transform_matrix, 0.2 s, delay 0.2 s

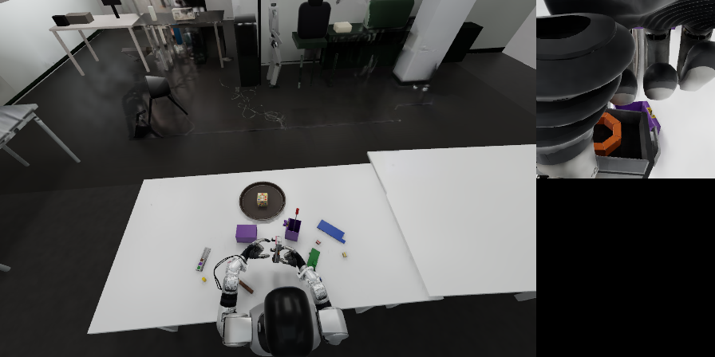R 275 -15 109, 12 99 6, -96 10 26, 39, tips -8 -76 133, -9 -128 132, 4 -79 86, 19 -84 84, 33 -87 74. L 289 39 147, -13 -99 -7, 97 -11 -20, 59, tips -17 62 138, -18 136 134, -1 79 85, 14 83 83, 28 83 77. Camera -73 42 1062, 64 -2 -77, -6 -100 -2
right matrix: -0.255 -0.959 0.121 0.275 0.086 0.103 0.991 -0.015 -0.963 0.263 0.056 0.109; gripper: 0.039; thumb: -0.008 -0.076 0.133; index: -0.009 -0.128 0.132; middle: 0.004 -0.079 0.086; ring: 0.019 -0.084 0.084; little: 0.033 -0.087 0.074
left matrix: -0.185 0.974 -0.129 0.289 0.097 -0.113 -0.989 0.039 -0.978 -0.195 -0.074 0.147; gripper: 0.059; thumb: -0.017 0.062 0.138; index: -0.018 0.136 0.134; middle: -0.001 0.079 0.085; ring: 0.014 0.083 0.083; little: 0.028 0.083 0.077

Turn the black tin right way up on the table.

right matrix: -0.260 -0.959 0.109 0.273 0.094 0.087 0.992 -0.012 -0.961 0.268 0.067 0.107; gripper: 0.000; thumb: -0.009 -0.075 0.133; index: -0.009 -0.127 0.132
left matrix: -0.192 0.972 -0.135 0.285 0.094 -0.119 -0.988 0.031 -0.977 -0.203 -0.068 0.145; gripper: 0.063; thumb: -0.017 0.063 0.138; index: -0.018 0.135 0.134
